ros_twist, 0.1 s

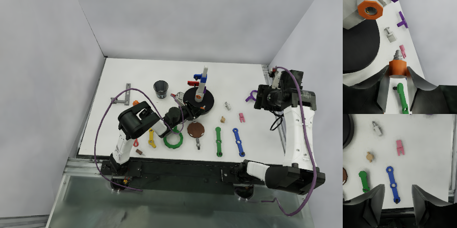R 268 -341 252, 56 -5 -83, -7 -100 1, 45. L 317 -89 97, 67 -74 -8, -33 -39 86, 25. Camera -159 42 930, 47 3 -88, 6 -100 0

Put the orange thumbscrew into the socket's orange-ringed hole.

right_twist: {linear: {x: 0.000, y: 0.000, z: 0.000}, angular: {x: 0.00, y: 0.00, z: 0.00}}
right_gripper: {position: 0.046}
left_twist: {linear: {x: 0.018, y: 0.049, z: -0.017}, angular: {x: -0.53, y: 0.44, z: 0.21}}
left_gripper: {position: 0.000}
